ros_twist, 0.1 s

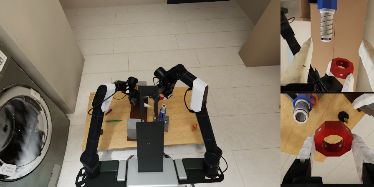R 353 -86 603, 13 17 -98, 78 60 21, 50. L 354 -11 528, -23 -84 -50, 97 -24 -3, 69. Camera -189 39 1439, 56 1 -83, -3 -100 -3

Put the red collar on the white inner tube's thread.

right_twist: {linear: {x: -0.072, y: -0.035, z: -0.075}, angular: {x: -0.32, y: 0.33, z: 0.40}}
right_gripper: {position: 0.009}
left_twist: {linear: {x: -0.002, y: -0.004, z: 0.016}, angular: {x: -0.06, y: -0.05, z: -0.03}}
left_gripper: {position: 0.070}
